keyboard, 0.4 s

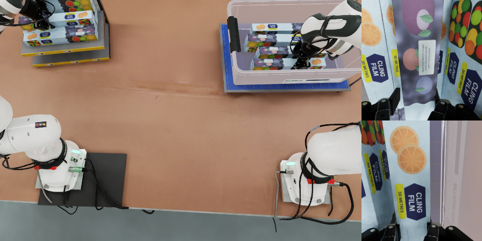R 517 1022 630, -21 98 -6, 1 -6 -100, 37. L -590 955 815, 27 92 27, -12 -24 96, 55. Camera 1142, 0 94 33, 100 0 0

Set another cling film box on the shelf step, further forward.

R> d1 r34 s1 x37 L> d1 r13 s3 x1
